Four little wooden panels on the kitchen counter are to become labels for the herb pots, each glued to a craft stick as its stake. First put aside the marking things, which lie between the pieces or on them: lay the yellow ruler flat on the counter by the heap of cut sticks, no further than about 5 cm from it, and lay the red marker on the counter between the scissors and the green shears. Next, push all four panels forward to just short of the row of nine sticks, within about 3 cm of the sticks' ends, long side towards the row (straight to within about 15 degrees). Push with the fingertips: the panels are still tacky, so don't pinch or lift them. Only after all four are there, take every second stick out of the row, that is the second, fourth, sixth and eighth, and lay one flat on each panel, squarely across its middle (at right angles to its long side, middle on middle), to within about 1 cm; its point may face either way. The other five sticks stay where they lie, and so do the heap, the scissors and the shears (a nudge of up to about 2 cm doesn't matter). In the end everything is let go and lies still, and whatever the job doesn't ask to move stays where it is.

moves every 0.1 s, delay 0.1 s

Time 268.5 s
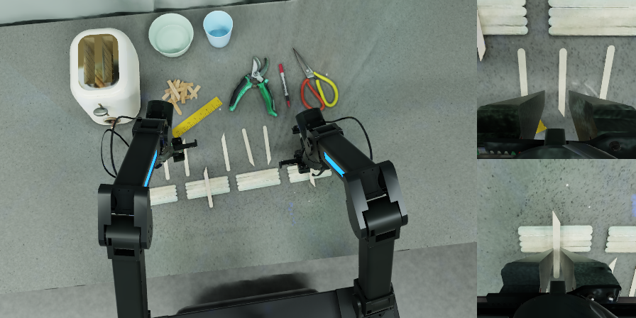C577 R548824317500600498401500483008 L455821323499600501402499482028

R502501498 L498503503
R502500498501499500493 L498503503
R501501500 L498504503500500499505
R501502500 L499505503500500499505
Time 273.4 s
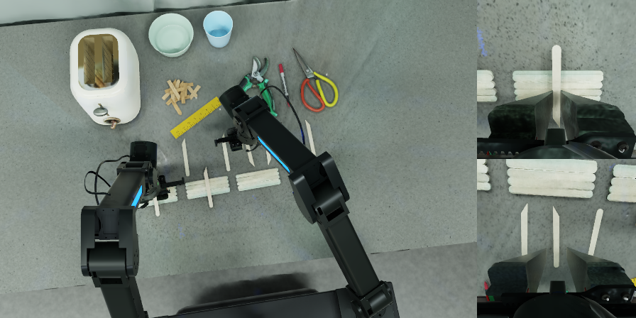C577 R508823332498600500403498477028 L449825300500600501401500483008

R501506501 L499503501
R502504501 L499502500
R501503501
R501501501
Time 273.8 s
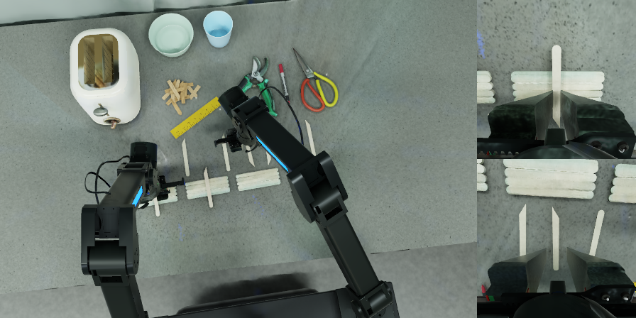C577 R508825332499600499403498477028 L448826300500600501401500483008

hold
R501501501
R501501501
hold
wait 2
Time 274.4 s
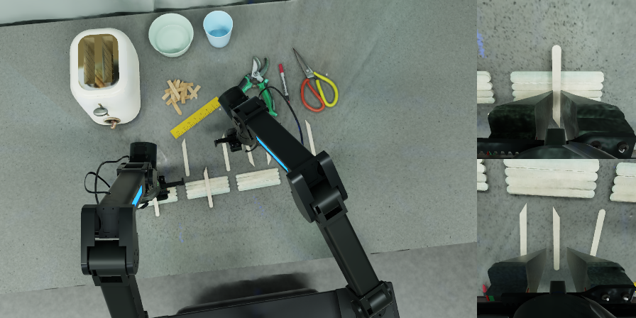C577 R508825332499600500403499478028 L448826300500600501401500483008

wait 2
R501506500 L500500500
R501512500 L500502501
R501514500 L499503501
R501512500 L499504501
R501506501500499500472 L500504501500500500521
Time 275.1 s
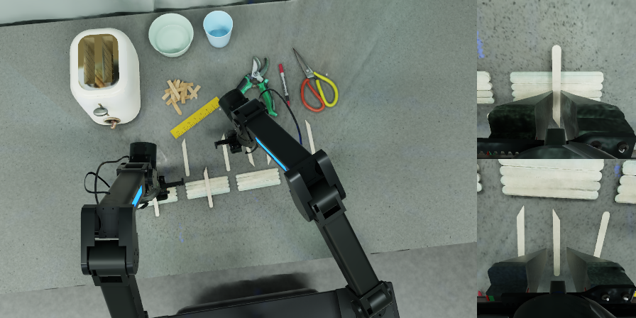C577 R508829332499600500403499478028 L448826300500600501401500483008

R501502501500499500472 L500502501500500500521
R501501500500500500485 L500501501500500500516
R501501500500500500493
R501500501500500500493
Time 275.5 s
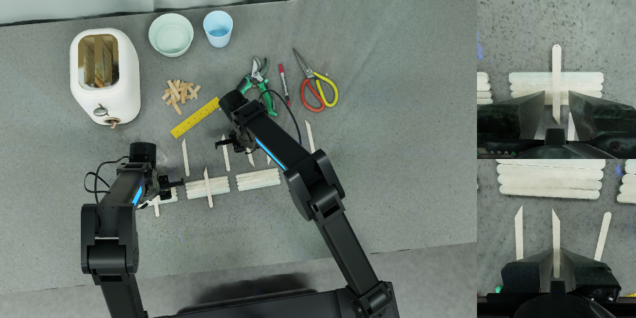C577 R508830332499600500403499478008 L448826300500600501401500483028

R501500500500500500493
hold
R501494500 L500491500
R501488500 L499481500
R502482496 L494469498501500500507
R502478493 L488464495502500500507
